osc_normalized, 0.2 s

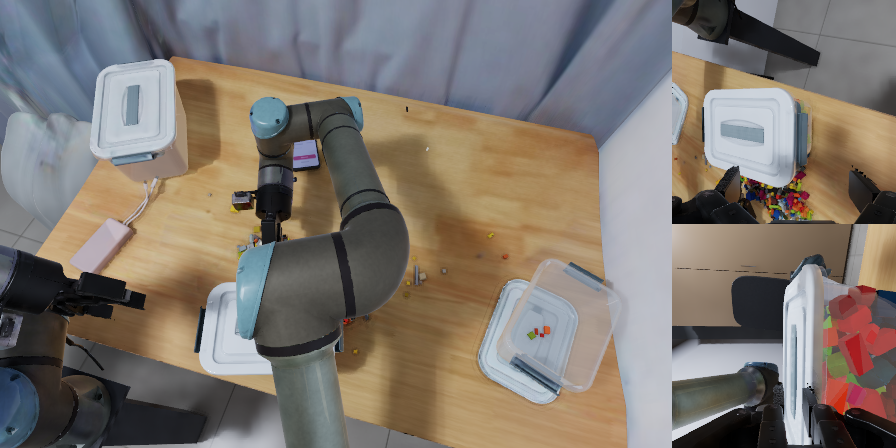R 354 29 151, -95 -27 -13, 13 5 -99, 18. L 192 200 263, 16 -55 -82, -23 79 -57, 88. Camera 100 -175 897, 46 13 -88, 27 -96 0

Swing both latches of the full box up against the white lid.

[0.054, 0.016, 0.006, 0.000, 0.000, 0.000, 0.59, 0.000, 0.000, 0.000, 0.000, 0.000, 0.000, -1.00]
